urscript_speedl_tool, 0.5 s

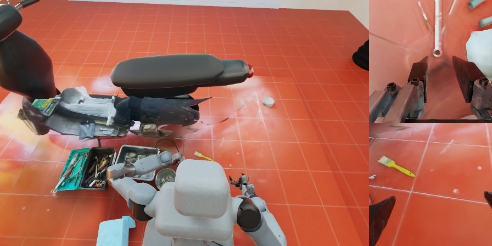R 402 1279 355, -16 58 80, 98 0 19, 101. L -11 1404 479, 40 90 16, 36 1 -93, 29. Camera 1512, 0 84 54, 100 -1 0

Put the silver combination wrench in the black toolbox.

speedl(in_tool([0.000, 0.000, 0.000, 0.00, 0.00, 0.00]), a=5) # right
rq_move(0) # right
speedl(in_tool([0.001, 0.000, 0.055, -0.04, 0.01, 0.04]), a=5) # left
rq_move(180) # left
